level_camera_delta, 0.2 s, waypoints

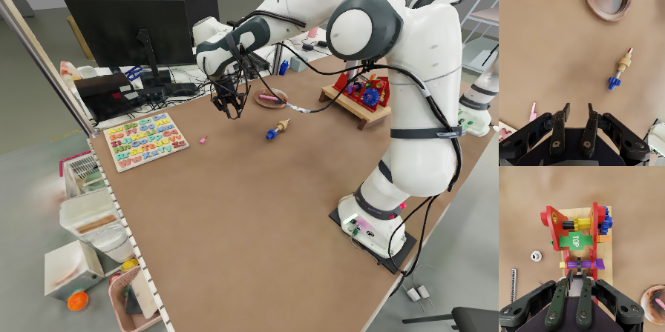R 644 450 1082, 6 100 -4, -86 3 -51, 25. L -30 541 750, 30 95 -2, 94 -30 -16, 44. Camera 669, 5 76 65, 100 -7 0

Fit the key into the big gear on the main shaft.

R500500500500500500499 L466515483500509507500
